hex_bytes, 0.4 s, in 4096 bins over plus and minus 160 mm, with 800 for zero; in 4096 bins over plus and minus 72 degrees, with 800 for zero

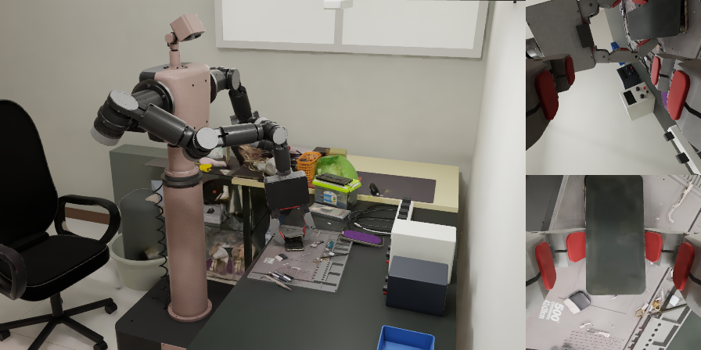R 112 850 1653, 15 98 16, 99 -16 6, 48. L 126 721 1776, 17 14 -98, 37 91 20, 106. Camera 868, 0 34 94, 100 0 0

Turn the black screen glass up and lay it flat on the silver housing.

7F97FB7B47FE8037FD47E800800800800800800004
